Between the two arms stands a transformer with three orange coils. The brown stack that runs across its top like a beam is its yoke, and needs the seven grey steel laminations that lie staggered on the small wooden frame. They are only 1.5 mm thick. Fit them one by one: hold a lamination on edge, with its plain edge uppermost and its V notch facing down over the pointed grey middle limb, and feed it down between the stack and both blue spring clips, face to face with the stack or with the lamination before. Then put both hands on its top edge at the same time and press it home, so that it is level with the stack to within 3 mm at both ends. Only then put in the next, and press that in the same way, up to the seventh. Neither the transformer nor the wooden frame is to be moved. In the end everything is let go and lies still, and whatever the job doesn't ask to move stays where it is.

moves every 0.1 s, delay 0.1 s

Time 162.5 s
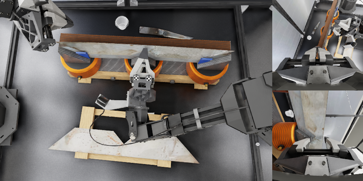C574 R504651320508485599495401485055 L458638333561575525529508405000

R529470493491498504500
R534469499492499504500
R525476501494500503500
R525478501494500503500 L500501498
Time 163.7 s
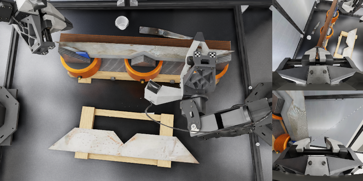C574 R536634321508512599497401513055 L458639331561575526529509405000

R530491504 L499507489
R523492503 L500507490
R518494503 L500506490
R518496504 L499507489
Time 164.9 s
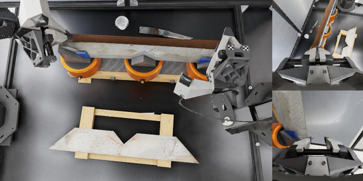C574 R551636324507514599499401515055 L457645326562574526530509405000

R497511499 L501518496
R497511499 L500518497
R497511499 L499519496499502502500
R497511500 L499519496
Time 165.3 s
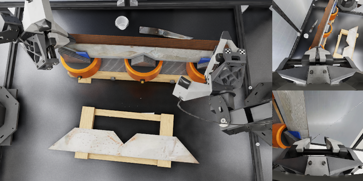C574 R551640324507514599499401514055 L458648326562574526530509405000

R497510500 L500517497
R498510500 L500517497
R498508500 L500516497
R498508499 L500515497
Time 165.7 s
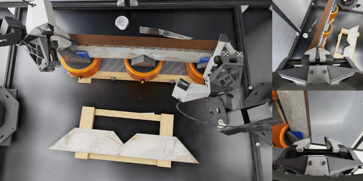C574 R551643324507514599499401514055 L458651326563574526529509405000

R497508499 L501515497
R498508500 L501513496
R498506500 L501511496
R498506500 L499511495499501503500
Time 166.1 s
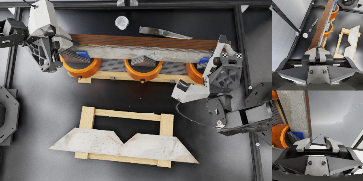C574 R551644323507513599499401513054 L458653326563573526530509405000

R498506500 L499510495499501503500
R498506500 L499510495499501503500
R498506500 L499511495499501503500
R498506500 L499509495499501503500
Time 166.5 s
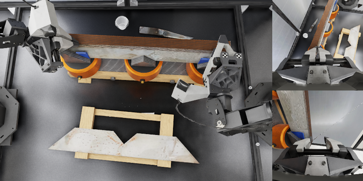C574 R551644323507513599499401513054 L459653326563573527530509405000

R498506500 L499509495499501503500
R498506500 L499509496
R498506500 L499509496
R498506500 L499508496
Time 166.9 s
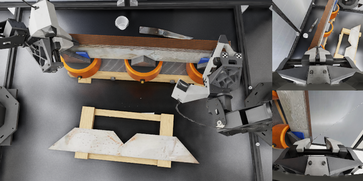C574 R551644323507513599499401513054 L459653326562573527530510405000

R498506500 L499508496
R498506500 L499508496
R498506500 L499508496
R498506500 L499508496
R498506500 L499508496
R497500493494499500500 L499503496
R497493487489499500500 L499498496
R495484478485497496500 L499489498
R490476472484494492500 L500481502
R488476471486491489500 L501472508
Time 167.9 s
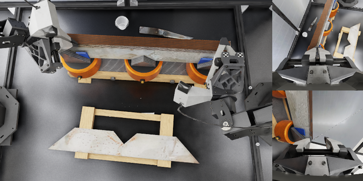C574 R551641319507526596491404526055 L458653325560576525528509404000

R487478472489489487500 L502467513
R486482474491488487500 L501466518501499497500
R484485475491487487500 L501467520501499497500
R483488476492486487500 L501474519
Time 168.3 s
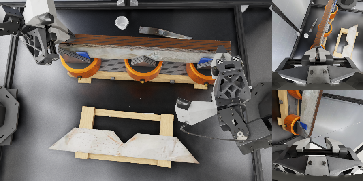C574 R548636310501538593468412536055 L458645328560577524527508404000

R482491476492485488500 L501479517
R480494477492484489500 L501486511
R479496477493483489500 L502490507
R477499478493482489500 L502492504
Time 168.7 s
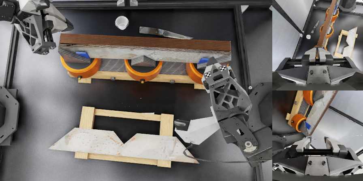C574 R543634302493547588445424536055 L458640332560576524528508404000

R476502478494482489500 L501492504
R475505479494482489500 L501492504
R475507479495481489500 L501492504
R474508479495481489500 L501495504
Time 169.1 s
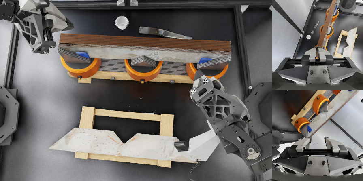C574 R537637295483556581426438527055 L458640332560576524528508404000

R473510479495481489500 L500496503
R473511480496481489500 L500497501
R473512480496481489500
R472513480496481489500
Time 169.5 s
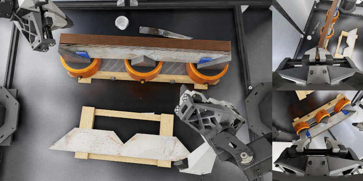C574 R529641288475563573412453511055 L458639333561575525529508405000

R472513481496481489500
R472515482496481488500
R472516483497482488500
R472516484497483488500
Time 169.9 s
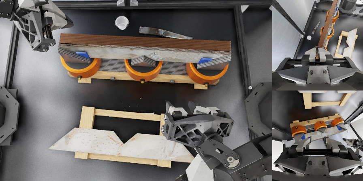C574 R522648281470570564405469489055 L458638333561575525529508405000

R472515484497483488500
R472516485496483487500
R472516485496484487500
R472516485495484487500
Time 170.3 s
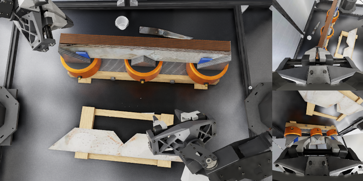C574 R514655275470578556406487468055 L458638333561575525529508405000

R473515485495484488500
R473515485495484488500
R474516485495484487500
R475516486495484487500
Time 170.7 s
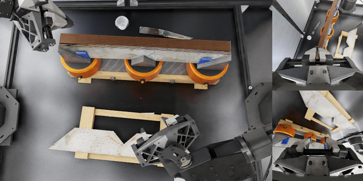C574 R507662270475585546414503449055 L458638333561575525529508405000

R475515486494484488500
R476515487493484489500
R476515487493484489500
R477515488493483489500
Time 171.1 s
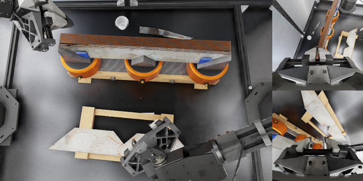C574 R501670265483591537429514431055 L458638333561575525529509405000

R478515488492483489500
R480515490492483490500
R480514491491483490500
R482515491491483491500
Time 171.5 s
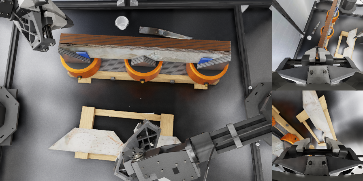C574 R496677261491596527450519416055 L458638333561575525529509405000

R483514492491482492500
R484515493491482494500
R485513495491484496500
R488507497493489498500
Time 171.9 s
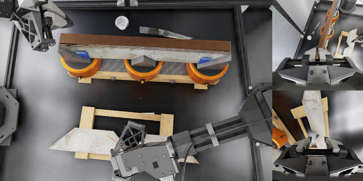C574 R493685258499599516474515405055 L458638333561575525529509405000

R489505498493492500500
R489504498492492501500
R490503499492493502500
R491502500493495502500
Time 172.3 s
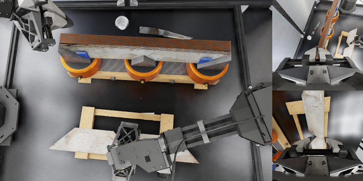C574 R491688257501600510485510402055 L458638333561575525529509405000

R492502500494496501500
R494504500493497501500
R493503501492499502500
R494501501493500503500
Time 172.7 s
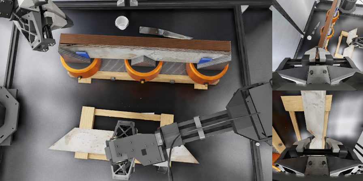C574 R490691256501600501492501400055 L458638333561575525529509405000

R497500502496501502500
R497498501
R496496501
R497495502
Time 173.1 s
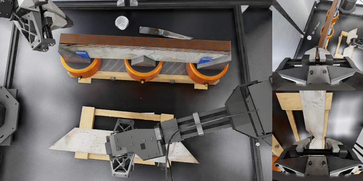C574 R489692256500600497492497400055 L458638333561575525529509405000

R497495502
R496495502
R497496501
R497496501
R498496501
R498496500
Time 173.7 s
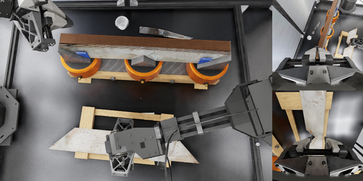C574 R489692256500600497492497400055 L458638333561575525529509405000

R498496499
R498496499
R498496499
R499496500
R499497500
R499498500
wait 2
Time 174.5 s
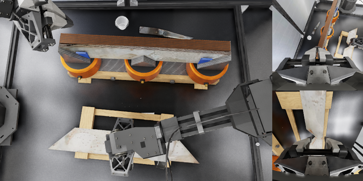C574 R489692256499600496492496400055 L458638333561575525529509405000

hold
R498503500
R498505500
R498509500501500500500
R499512500
R500513500
R501515499
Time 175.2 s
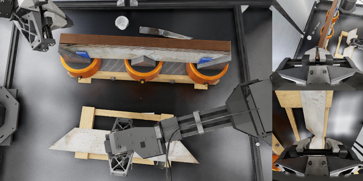C574 R488692256497600497492496400055 L458638333561575525529509405000

R502516499
R503515499
R503513500
R503513500
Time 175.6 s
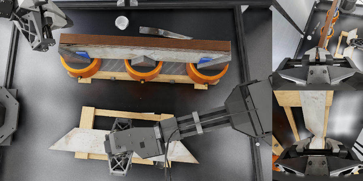C574 R487692256497600497492496400055 L458638333561575525529509405000

R504513500501500497500
R504513500501500497500
R503509500
R502505500
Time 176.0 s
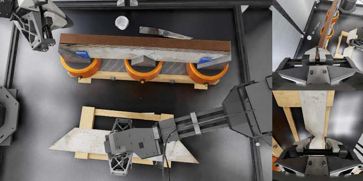C574 R488695257498600497492497400055 L458638333561575525529509405000

R501502500
hold
hold
hold
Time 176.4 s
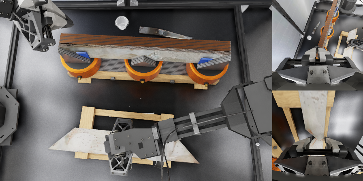C574 R488696257499600497492497400055 L458638333561575525529509405000

hold
R500500499500500500476
R499499499500500500476
R499499499500500500486
R500500499500500500488
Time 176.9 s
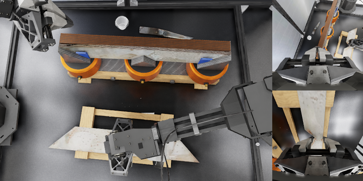C574 R488696257499600498492497400044 L458638333561575525529509405000

R500500499500500500488
R500500499500500500488
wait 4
R500497500
R500494500
R500485501505500500490
R500476501510500500490
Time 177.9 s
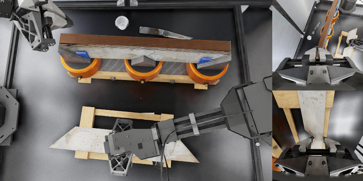C574 R488695257500600499491499400044 L458638333561575525529509405000

R500464499515501500490
R499454499519503501490
R500452499517509504490
R500453500515514506490
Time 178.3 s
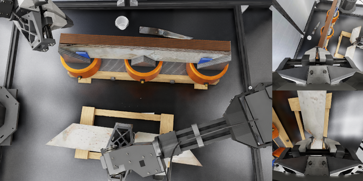C574 R489685256502599517486517402044 L458638333561575525529509405000

R500454500512516509490
R500452501511517511490
R501452500509516513490
R501451500509516515490
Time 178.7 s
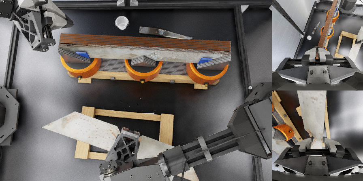C574 R489674256500595532464530412044 L458638333561575525529509405000

R502453501508515516490
R502455501508515517490
R502457501508514518490
R503459501508514518490
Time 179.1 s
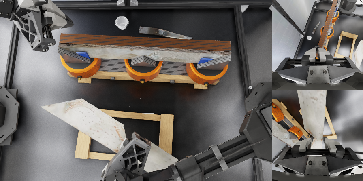C574 R490663256492590543442531425044 L458638333561575525529509405000

R504462503507513518490
R505464504507513518490
R506467506507513518490
R506470507507513518490
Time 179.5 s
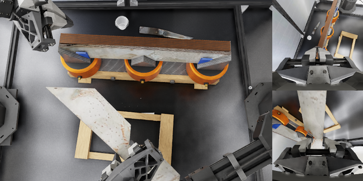C574 R490653255483583553423522440043 L458638333561575525529509405000

R506473508507513519490
R506475509507513519490
R507477510506512519490
R507477511506512519490
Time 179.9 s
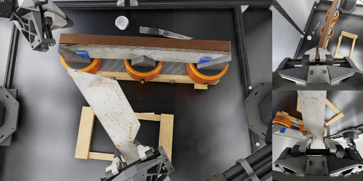C574 R492647257476574563410508456043 L458638333561575525529509405000

R506479512506512519490
R506480513506512519490
R506482515505513518490
R506482515505513519490
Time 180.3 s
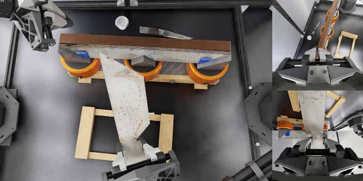C574 R493643260472564571405489472043 L458638333561575525529509405000

R507485517505513519490
R507486517506513519490
R506487519506514518490
R506487520506514518490
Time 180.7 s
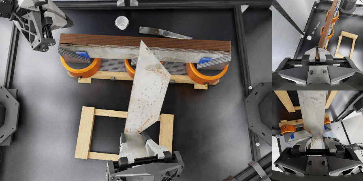C574 R495641264472554579406469488043 L458638333561575525529509405000

R506490522506514518490
R505492524507514518490
R505494526507514517490
R504496528507515517490
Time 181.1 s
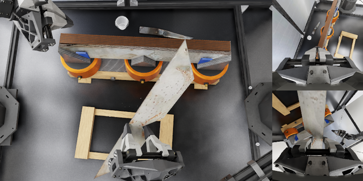C574 R497639269475544586414449502043 L458638333561575525529509405000

R504498530508515517490
R503501531509515516490
R503502531510514516490
R503502532510514517490
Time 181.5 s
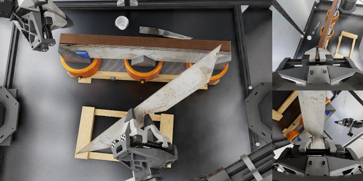C574 R498638277483534593429430512043 L458638333561575525529509405000

R503503532510513517490
R503503532510513517490
R503503533511512517490
R503503534511511517490
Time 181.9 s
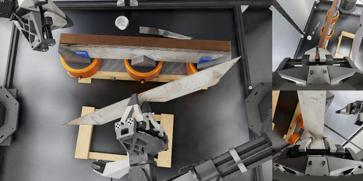C574 R499640286492522597449415515043 L458638333561575525529509405000

R503502534512510518490
R503501535512510518490
R504501534513509518490
R504501534513508518490
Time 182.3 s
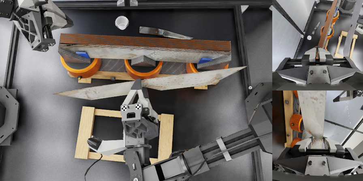C574 R500641295500512599470405512043 L458638333561575525529509405000

R503500533514505517490
R503500531515503515490
R502499524512502510490
R503499520512501504490
